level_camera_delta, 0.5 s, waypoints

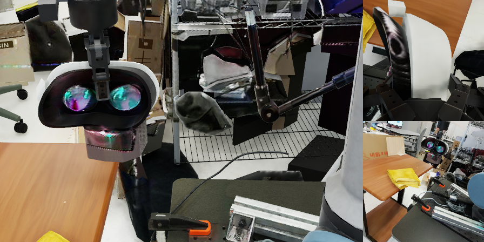R -137 349 692, 0 100 0, -21 0 98, 76. Camera 548, 0 52 85, 100 0 0

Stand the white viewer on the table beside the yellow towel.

R387554502500501500460
